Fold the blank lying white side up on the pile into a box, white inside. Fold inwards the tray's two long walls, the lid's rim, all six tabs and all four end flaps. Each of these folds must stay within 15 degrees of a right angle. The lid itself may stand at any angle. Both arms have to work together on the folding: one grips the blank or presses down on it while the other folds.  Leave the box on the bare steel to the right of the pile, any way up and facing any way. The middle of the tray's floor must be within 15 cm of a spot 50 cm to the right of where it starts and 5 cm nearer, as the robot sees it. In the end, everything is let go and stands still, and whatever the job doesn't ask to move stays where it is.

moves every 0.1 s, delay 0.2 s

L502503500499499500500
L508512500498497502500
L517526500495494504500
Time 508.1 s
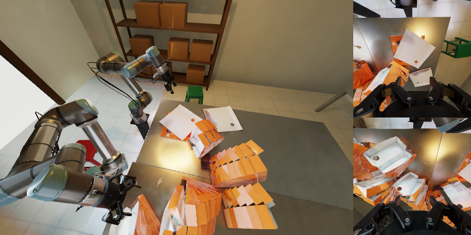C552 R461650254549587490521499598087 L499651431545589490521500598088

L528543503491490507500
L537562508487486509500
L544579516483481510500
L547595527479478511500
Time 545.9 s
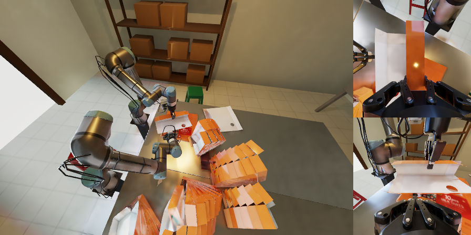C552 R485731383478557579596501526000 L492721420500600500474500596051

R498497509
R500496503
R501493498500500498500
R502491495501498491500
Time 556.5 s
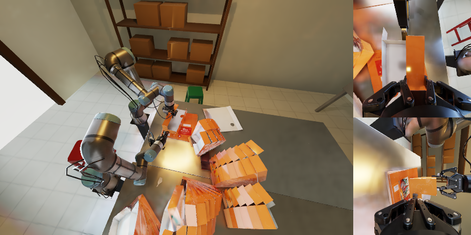C552 R485725380533543584516410540000 L487715418500600500407500537051

R509506480 L490493521
R512503483 L487496518
R515501486 L484498515
R519499489 L481500512
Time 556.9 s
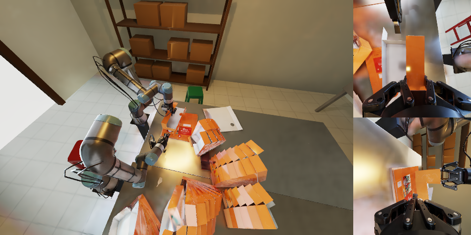C552 R487727375533543584516410540000 L485714422500600500407500537051

R522497491 L478501510
R519497493 L481501507
R515498500 L485501500
R512498507 L488501494
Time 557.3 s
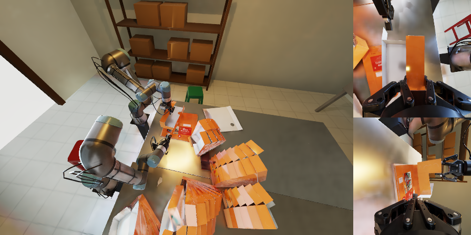C552 R491727372533543584516410540000 L480714425500600500407500537051

R503500510 L497500490
R495502513 L504498489
R491502514 L509497488
R489503514 L511496486
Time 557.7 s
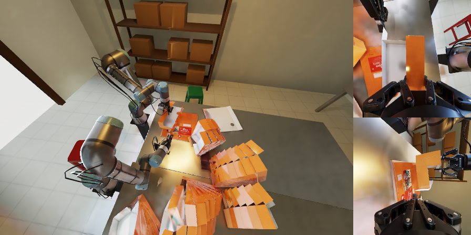C552 R493726373533542584516409539000 L478714424500600500407499537051

R489503515 L511496485
R490503516 L510497484
R491503516 L509497484
R491503515 L509497485
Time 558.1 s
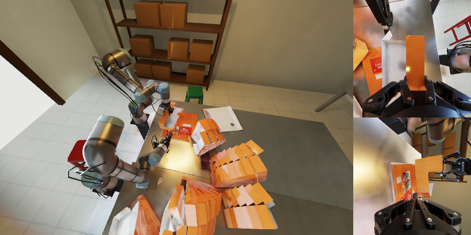C552 R491727377533542584516409539000 L480713421500600500407499537051

R493502511 L507497489
R495502507 L505498493
R493497504 L506502497
R490492501 L508507499
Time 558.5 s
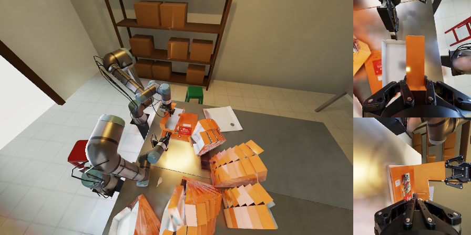C552 R489727379533542584516409539000 L482713418500600500407499537051

R487488500 L510511501
R485484499 L511514502
R484483499 L511516503
R485484498 L511516503
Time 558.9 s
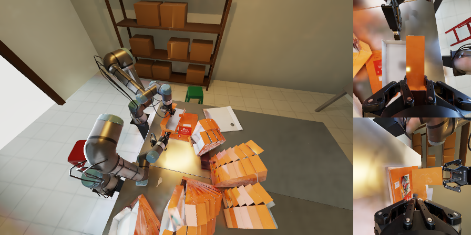C552 R487726380533543584516409539000 L484714418500600500407500537051

R485485498 L510515503
R489489499 L508511503
R490489499 L507510503
R491490499 L506509502
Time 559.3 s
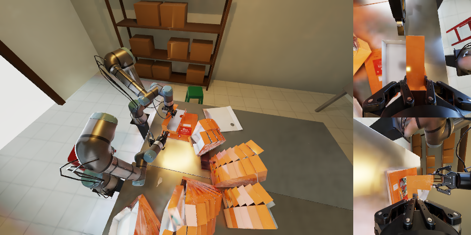C552 R483722379533543584516410540000 L486718418500600500407500537051

R491490499 L506509502
R491490499 L506509502
R491491499 L506508502
R492491499 L506508502
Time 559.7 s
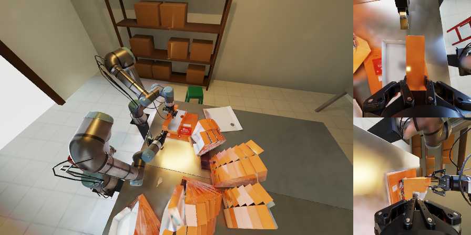C552 R481720379533543584516410540000 L488721419500600500407500537051

R492492500 L505507502
R493493500 L505506502
R494494500 L504506502
R494494500 L504505501
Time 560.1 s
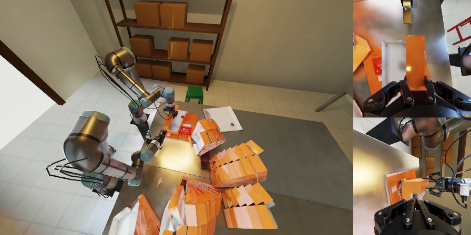C552 R479718379533543584516410540000 L489722419500600500407500537051

R495495500 L504505501
R495495500 L503504501
R496495500 L503504501
R496496500 L502503501
